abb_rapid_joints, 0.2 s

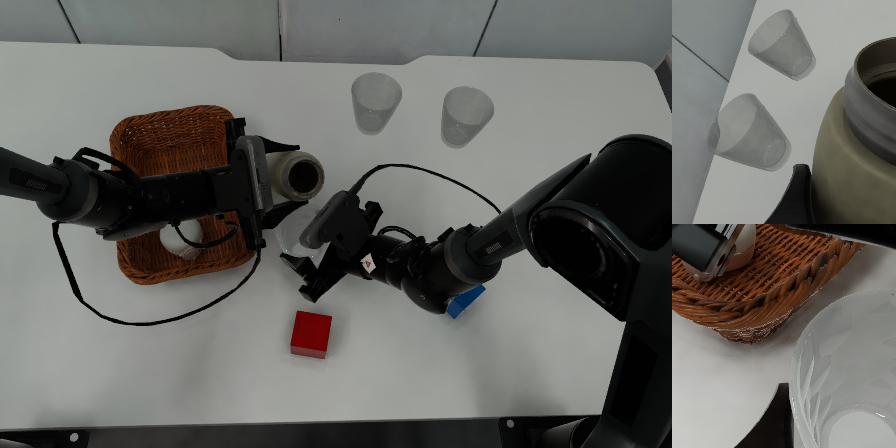R joints 40 118 -35 -8 -45 -5, 294 -11 62, 50 66 -56, 80 -60 1, 79. L joints -24 116 -45 50 -53 20, 348 9 141, 43 -83 -35, -78 -15 -60, 66. Camera -18 3 701, 46 -8 -88, -3 -100 7
T_ROB_R: MoveAbsJ [40.4,118.2,-35.0,-8.4,-45.1,-5.1], vmax, fine, tool0;
T_ROB_R: g_MoveTo 78.7;
T_ROB_L: MoveAbsJ [-24.1,116.2,-44.7,49.8,-52.5,20.3], vmax, fine, tool0;
T_ROB_L: g_MoveTo 65.7;

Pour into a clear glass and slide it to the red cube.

T_ROB_R: MoveAbsJ [40.2,117.9,-33.7,-8.4,-46.0,-5.3], vmax, fine, tool0;
T_ROB_R: g_MoveTo 38.2;
T_ROB_L: MoveAbsJ [-22.5,118.0,-45.0,48.8,-56.8,9.5], vmax, fine, tool0;
T_ROB_L: g_MoveTo 24.8;
